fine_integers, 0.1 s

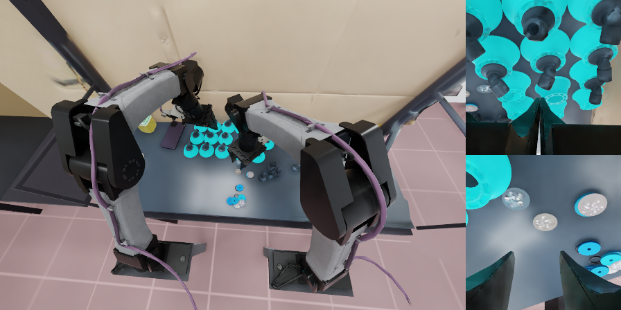R 309 -9 57, 1 1 -100, -69 -72 -1, 39. L 432 93 96, 13 -16 -98, 97 -17 16, 0. Camera 66 -19 587, 46 6 -89, 7 -100 -3
30919,-938,5687,-29063,11656,-163,3855,43209,9311,9645,22603,18692,-72,0

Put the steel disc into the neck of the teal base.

30439,-1521,4906,-29148,11950,114,3772,43205,9307,9637,22621,18696,-83,0
